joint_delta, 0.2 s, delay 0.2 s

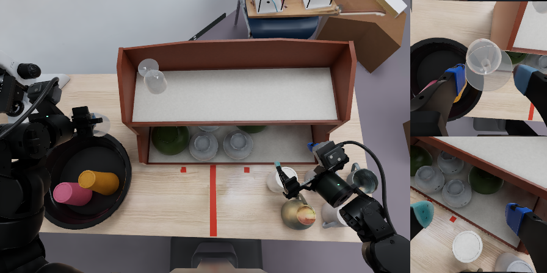R joints -37 65 16 119 53 13 -13, 273 -189 247, 70 39 -60, 48 -88 0, 87. L joints -51 -66 22 94 -70 14 84, 342 312 339, 44 2 -90, 10 -99 3, 52. Camera 150 -3 850, 28 5 -96, 0 -100 -6

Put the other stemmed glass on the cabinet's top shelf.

R500500500500500500500501 L326588616523522582548459
